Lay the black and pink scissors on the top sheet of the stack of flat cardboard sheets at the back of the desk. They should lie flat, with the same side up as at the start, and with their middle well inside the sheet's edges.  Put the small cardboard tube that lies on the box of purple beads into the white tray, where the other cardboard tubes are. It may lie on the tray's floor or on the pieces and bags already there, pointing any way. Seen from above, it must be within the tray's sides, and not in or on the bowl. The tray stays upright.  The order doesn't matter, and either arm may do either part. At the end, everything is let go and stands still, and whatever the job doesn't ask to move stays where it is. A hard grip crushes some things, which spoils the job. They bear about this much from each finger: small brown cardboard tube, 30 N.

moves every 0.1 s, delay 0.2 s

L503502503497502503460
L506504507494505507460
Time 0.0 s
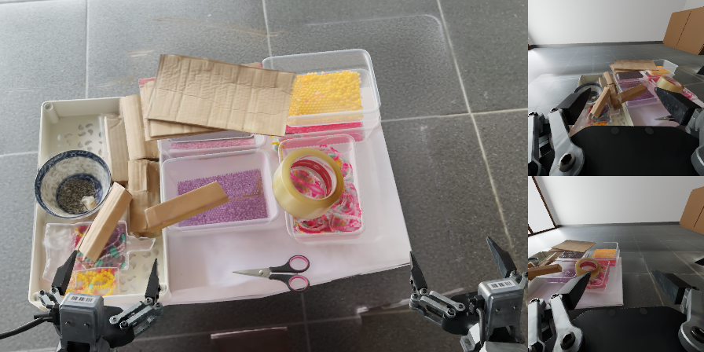C562 R559700331484526595599499517101e594677171 L454699327511523597599499489102e435680165

L514504516490509513464e467513537
L520507522487511517483e459518557
L522506527486513519494
L523508528484514520500
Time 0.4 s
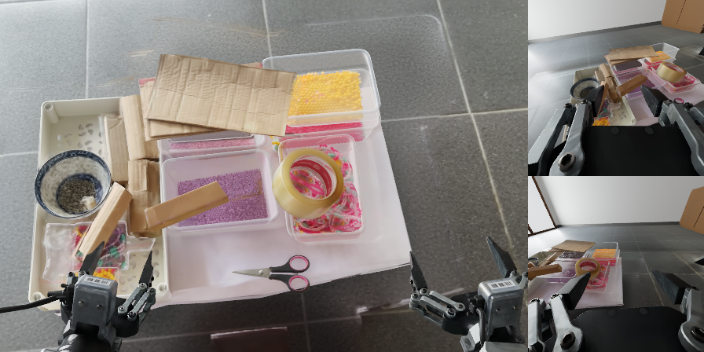C562 R559700331484526595599499517101e594677171 L457704330514539591598510480060e425682175

L520510527483515521500e354390674
L510526522477516529500e383351692
L488538521473515537500e431328691
L466544523470513544500e473309682
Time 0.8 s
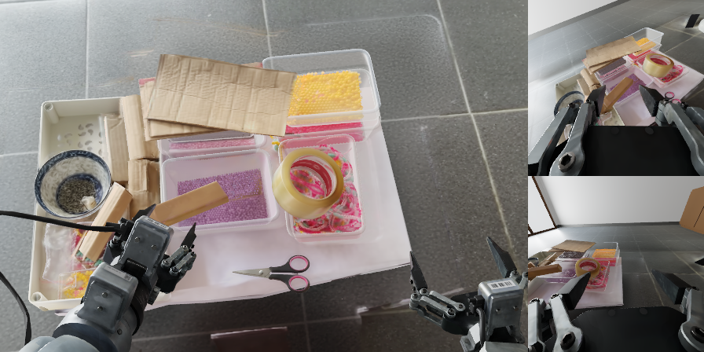C562 R559700331484526595599499517101e594677171 L474702340526553581589519459056e397676212

L445547528469512550500e513282676
L426547536468512557500e552263666
L408544545469513562500e592252651
L389536556471513567500e632252630
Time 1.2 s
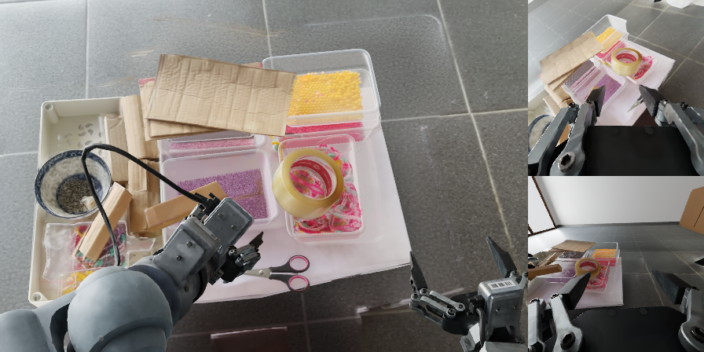C562 R559700331484526595599499517101e594677171 L497709340537570561573519434056e389651254

L368523570478509566500e640275596
L355508586486505563500e640309563
L356489595496499553500e609357529
L384472590504495537500e569412506
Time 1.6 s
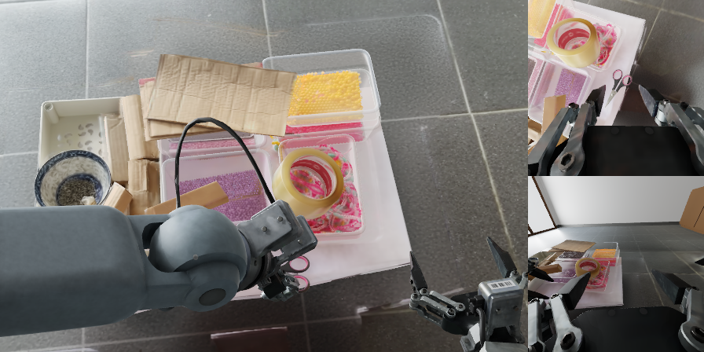C562 R559700331484526595599499517101e594677171 L504727331526593528546513412056e408614288

L449472555508495513500
L495500501
L501502497
L501501498
